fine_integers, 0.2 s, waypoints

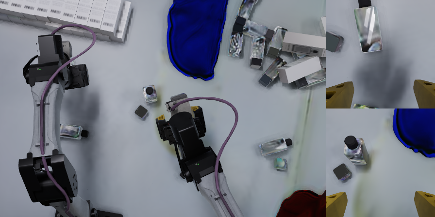R 338 4 142, 61 29 -73, 45 -89 2, 72. L 394 329 117, 22 5 -97, 32 -95 3, 63. Camera 146 10 1259, 18 3 -98, 17 -98 0
33828,351,14176,-27116,-6494,-10730,7196,39416,32886,11679,-30668,-5098,-3605,6306

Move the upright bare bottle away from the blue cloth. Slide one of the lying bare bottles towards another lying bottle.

35168,3113,13161,-26645,-6396,-11417,7164,40947,34536,10118,-30245,-6091,-3609,6280
